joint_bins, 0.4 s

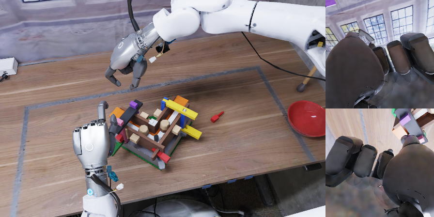R joints 41 -29 -104 -79 6 24 30, 559 89 277, -6 4 -100, -57 -82 0, 29, tips -32 -138 247, -31 -178 250, -8 -135 151, 11 -139 143, 32 -146 135. L joints 79 41 29 -127 61 34 41, 473 147 275, 90 -29 -31, 40 34 85, 25, tips -21 150 239, -20 182 240, 0 141 147, 18 144 139, 35 150 128. Camera 48 86 883, 55 -12 -83, -21 -98 0

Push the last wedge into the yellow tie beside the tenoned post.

130 120 128 141 115 150 123 75 128 128 128 128 128 128 128 128 128 128 128 128 128 128 128 116 139 132 131 134 112 125 65 128 128 128 128 128 128 128 128 128 128 128 128 128 128 128
